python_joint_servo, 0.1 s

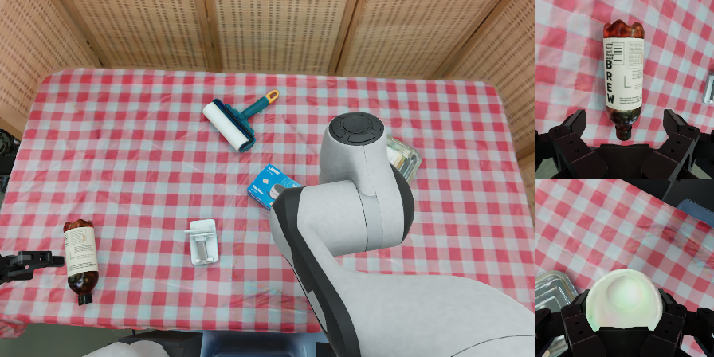R joints -13 -19 33 -155 8 126 115, 322 -152 165, -19 -13 -97, -53 85 -1, 68. L joints 37 -18 21 -165 -16 134 3, 205 456 124, 13 -36 -92, 31 -87 38, 85. Camera 161 -8 874, 35 1 -94, 7 -100 1
right.servo_j([-0.227, -0.325, 0.581, -2.703, 0.141, 2.204, 2.014])
right.gripper.move(0.068)
left.servo_j([0.648, -0.309, 0.360, -2.881, -0.277, 2.336, 0.061])
left.gripper.move(0.085)

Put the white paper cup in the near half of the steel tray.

right.servo_j([-0.390, -0.065, 0.534, -2.507, -0.045, 2.216, 2.091])
